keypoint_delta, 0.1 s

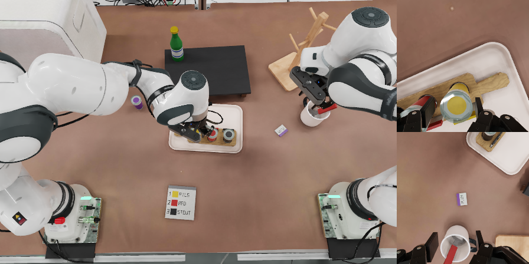R 358 775 407, 0 100 0, -57 0 82, 58. L -22 961 364, -1 100 -3, -89 0 46, 60. Camera 1037, -1 94 35, 100 2 0

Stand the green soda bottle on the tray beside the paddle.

R500500500503500496498500503 L484451523490506486536493493
